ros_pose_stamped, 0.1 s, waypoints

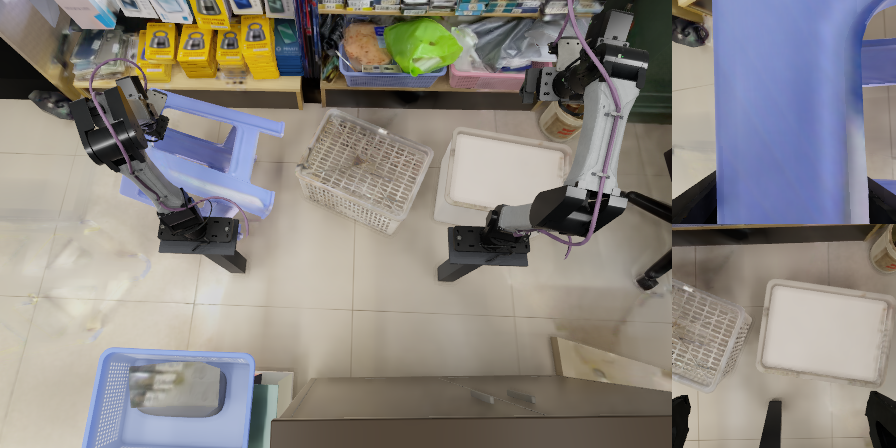R 272 -440 759, 45 0 -89, 0 -100 0, 90. L 320 596 479, 35 42 -84, -10 -87 -48, 54. Camera -284 -1 1507, 29 2 -96, 4 -100 -1
right_pose: {position: {x: 0.2720, y: -0.4398, z: 0.7589}, orientation: {x: 0.973, y: 0.002, z: 0.230, w: 0.001}}
right_gripper: {position: 0.0896}
left_pose: {position: {x: 0.3197, y: 0.5965, z: 0.4789}, orientation: {x: -0.954, y: 0.094, z: -0.160, w: 0.235}}
left_gripper: {position: 0.0539}

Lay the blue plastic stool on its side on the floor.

left_pose: {position: {x: 0.3569, y: 0.6280, z: 0.4802}, orientation: {x: -0.933, y: 0.104, z: -0.246, w: 0.239}}
left_gripper: {position: 0.0129}
